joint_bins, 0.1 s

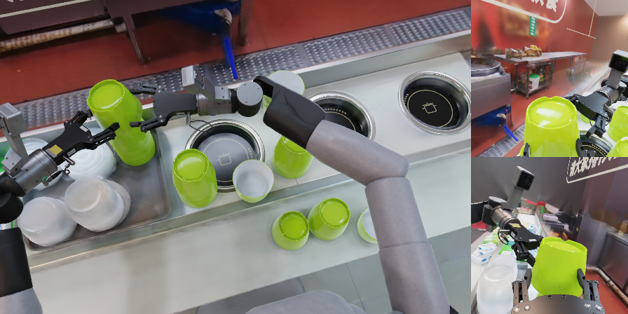R joints 88 14 -96 -50 87 -13 40, 594 163 374, 20 98 1, 97 -20 15, 70. L joints -56 58 35 -75 -61 31 -52, 593 243 363, 56 -80 -20, -80 -59 12, 70. Camera 121 76 1047, 39 -12 -91, -30 -96 0

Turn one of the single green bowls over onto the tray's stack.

128 128 128 128 129 130 126 253 129 128 128 128 129 125 129 255
